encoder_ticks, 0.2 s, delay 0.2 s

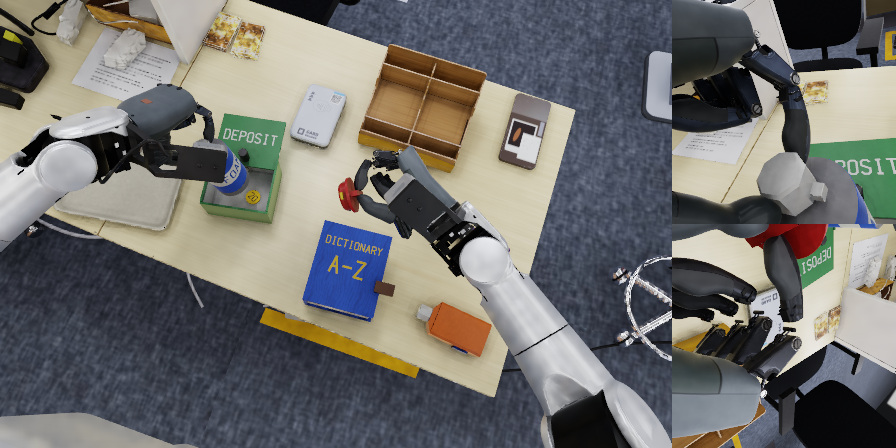R joints -50 -7 66 -59 -24 8 -18, 428 29 240, -39 86 -32, 84 47 26, 5, tips 22 91 49, 6 129 125, -22 86 78, -43 102 81, -63 119 75. L joints -34 43 -38 -94 -9 -28 17, 447 282 194, 1 -27 -96, -98 18 -6, 25, tips 20 -59 62, 14 -133 135, -18 -102 59, -38 -117 64, -56 -130 67. Camera 195 -10 851, 28 9 -96, 29 -96 0
1481,1972,2798,1376,1771,2139,1847,5,22,91,49,6,129,125,-22,86,78,-43,102,81,-63,119,75,1662,2532,1620,983,1940,1725,2245,25,20,-59,62,14,-133,135,-18,-102,59,-38,-117,64,-56,-130,67

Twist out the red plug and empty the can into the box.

1481,1972,2798,1376,1771,2139,1847,0,22,91,49,6,130,125,-22,86,78,-43,102,81,-63,119,75,1679,2529,1649,955,1995,1739,2274,0,20,-59,62,14,-133,135,-18,-102,59,-38,-117,64,-56,-130,67
